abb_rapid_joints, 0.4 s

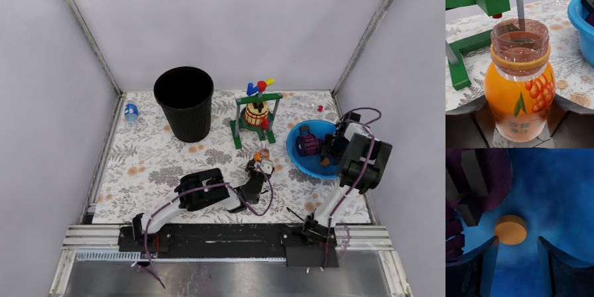R joints -24 110 72 -42 -1 -3, 320 -445 30, 18 -6 -98, -36 -93 -1, 50. L joints -72 139 67 76 -55 8, 300 -144 65, 96 -29 5, -29 -95 -8, 53. Camera -177 8 961, 51 1 -86, 1 -100 -1
T_ROB_R: MoveAbsJ [-23.9,109.7,71.7,-41.6,-1.2,-2.7], vmax, fine, tool0;
T_ROB_R: g_MoveTo 49.7;
T_ROB_L: MoveAbsJ [-71.9,139.2,66.5,76.3,-54.6,7.7], vmax, fine, tool0;
T_ROB_L: g_MoveTo 53.0;

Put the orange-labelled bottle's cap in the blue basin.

T_ROB_R: MoveAbsJ [-23.9,109.7,71.7,-41.5,-1.0,-2.4], vmax, fine, tool0;
T_ROB_R: g_MoveTo 50.0;
T_ROB_L: MoveAbsJ [-71.5,142.3,68.7,78.9,-57.6,6.0], vmax, fine, tool0;
T_ROB_L: g_MoveTo 11.8;
